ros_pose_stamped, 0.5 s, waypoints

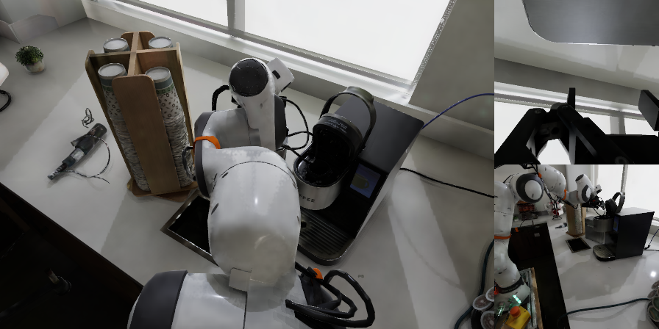R 813 254 310, 68 18 -71, -26 97 0, 66. Camera 139 -6 866, 61 27 -75, 41 -91 0
pose: {position: {x: 0.8129, y: 0.2543, z: 0.3103}, orientation: {x: -0.121, y: 0.917, z: 0.051, w: 0.378}}
gripper: {position: 0.0655}

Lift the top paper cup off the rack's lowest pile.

pose: {position: {x: 0.7583, y: 0.2547, z: 0.3498}, orientation: {x: -0.182, y: 0.907, z: 0.075, w: 0.372}}
gripper: {position: 0.0550}
